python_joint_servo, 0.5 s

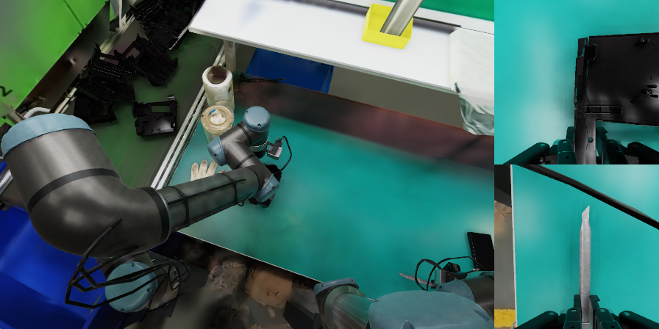R joints 28 -95 140 -139 -92 28, 275 -554 58, 0 -8 -100, 100 0 0, 12. L joints 56 -72 115 -133 -90 -117, 506 123 42, 0 0 -100, -99 11 0, 28. Camera 134 31 915, 37 12 -92, 31 -95 0
right.servo_j([0.493, -1.665, 2.451, -2.421, -1.611, 0.492])
right.gripper.move(0.012)
left.servo_j([0.982, -1.257, 2.010, -2.327, -1.567, -2.048])
left.gripper.move(0.028)

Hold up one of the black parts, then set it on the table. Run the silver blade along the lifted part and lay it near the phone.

right.servo_j([0.460, -1.535, 2.483, -2.583, -1.610, 0.459])
right.gripper.move(0.000)
left.servo_j([0.981, -1.254, 2.012, -2.328, -1.567, -2.049])
left.gripper.move(0.000)
